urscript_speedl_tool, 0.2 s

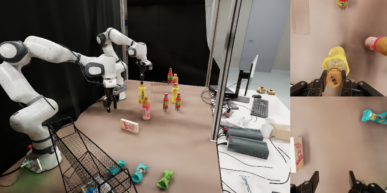R -217 534 1050, -1 100 0, -51 -1 -86, 60. L -29 522 1566, 0 100 0, -1 0 -100, 30. Camera 805, 0 39 92, 100 0 0

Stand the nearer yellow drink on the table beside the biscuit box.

speedl(in_tool([0.000, 0.000, 0.000, 0.00, 0.00, 0.00]), a=5) # right
rq_move(80) # right
speedl(in_tool([-0.137, 0.225, 0.063, 0.00, 0.00, 0.00]), a=5) # left
rq_move(255) # left
